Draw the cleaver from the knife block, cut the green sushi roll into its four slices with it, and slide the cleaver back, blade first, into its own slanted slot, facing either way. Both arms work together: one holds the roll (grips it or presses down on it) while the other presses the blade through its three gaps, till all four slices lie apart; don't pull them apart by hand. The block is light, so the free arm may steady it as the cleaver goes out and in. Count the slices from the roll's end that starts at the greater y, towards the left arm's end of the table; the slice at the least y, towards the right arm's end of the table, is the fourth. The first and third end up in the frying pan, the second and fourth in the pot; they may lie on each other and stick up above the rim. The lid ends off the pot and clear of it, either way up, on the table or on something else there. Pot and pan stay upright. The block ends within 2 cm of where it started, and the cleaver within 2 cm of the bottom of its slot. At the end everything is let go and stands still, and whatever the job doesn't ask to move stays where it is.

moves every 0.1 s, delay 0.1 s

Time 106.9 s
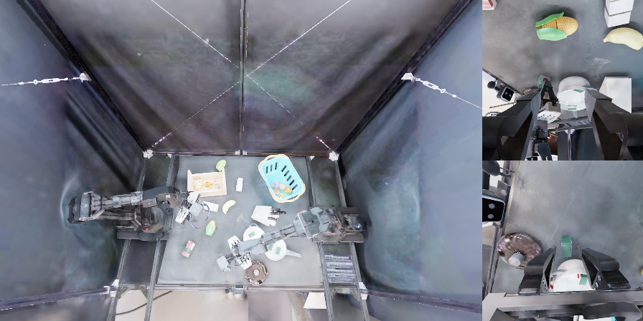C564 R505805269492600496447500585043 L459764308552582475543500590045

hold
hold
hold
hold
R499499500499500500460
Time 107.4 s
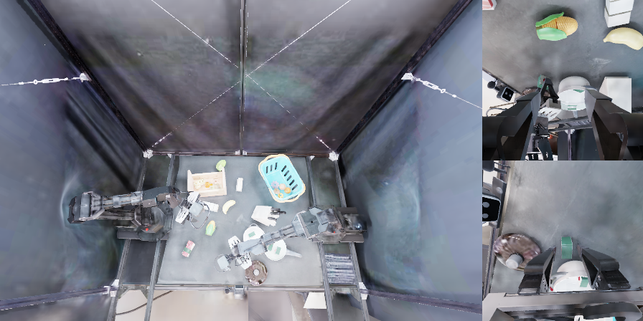C564 R505806269492600496447500585043 L459764308552582475543500590045

R499500500499500500460
R500500500499500500472
R499499500500500500479
R500500500500500500479
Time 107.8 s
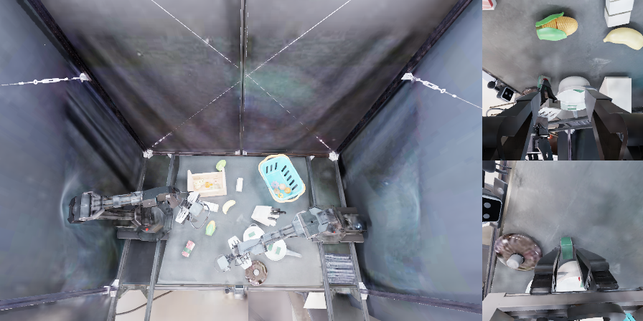C564 R505806269492600495447500585022 L459764308552582475543500590045

R500499500500500500479
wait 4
R498477499499500501490
R494454497499500503490
R497443501499506504490
R501440504499513504490
R507454509499524504490
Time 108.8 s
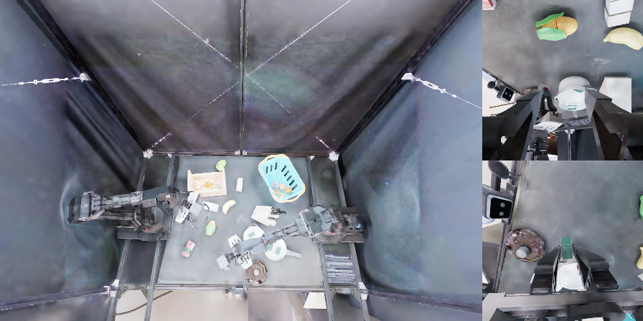C564 R506793270493600496453500588022 L459764308552582475543500590045

R511467511499530503490
R514478513499535503490
R517486514500537502490
R517489515500538502490
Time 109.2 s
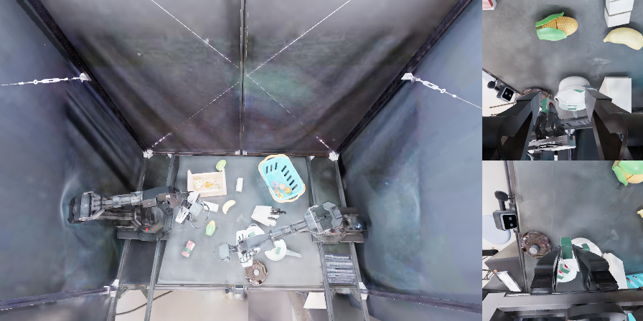C564 R510786273490599499494500600022 L459764308552582475543500590045

R517491514500537502490
R517493514500537503490
R518495515500538502490
R518497516501537502490
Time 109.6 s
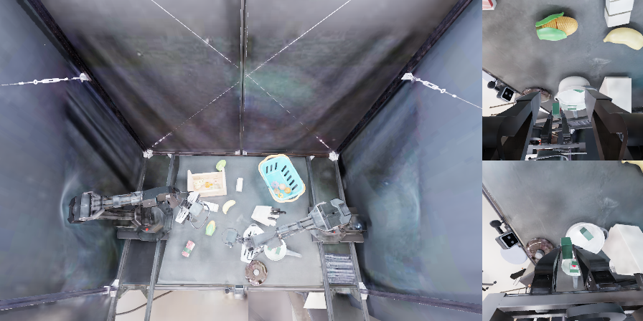C564 R517784277489599504541501591022 L459764308552582475543500590045

R517499515501537502490
R517503515501535501490
R516506513501533501490
R513516512502525500490
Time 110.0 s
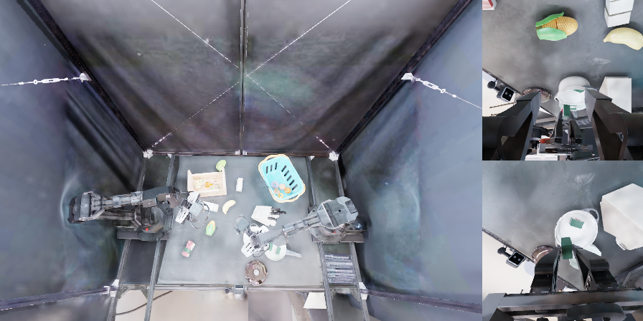C564 R522785281492599509578501563022 L459764308552582475543500590045

R511527510502519499490
R506531506502510499490
R503533505501504499490
R502529504
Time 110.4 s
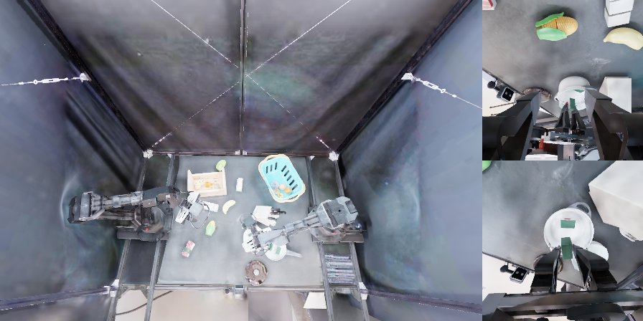C564 R524794283493599511587501550022 L459764308552582475543500590045

R502526503
R502523503
R502523503
R502516503
